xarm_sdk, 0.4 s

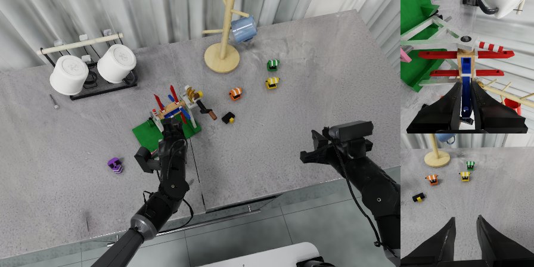R 328 -337 177, 82 1 -57, 1 -100 0, 27. L 451 9 128, 92 -16 -35, 38 13 92, 10. Camera 141 -2 759, 39 -7 -92, -20 -98 -1
right.set_servo_cartesian([327.5, -337.1, 177.3, -179.8, -54.9, 0.2])
right.set_gripper_position(232)
left.set_servo_cartesian([451.4, 8.6, 127.6, 111.1, 10.5, 84.2])
left.set_gripper_position(83)

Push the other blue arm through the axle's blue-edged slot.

right.set_servo_cartesian([327.3, -336.9, 177.0, -179.8, -54.9, 0.3])
left.set_servo_cartesian([461.7, 12.9, 123.2, 111.2, 11.4, 84.5])
left.set_gripper_position(0)
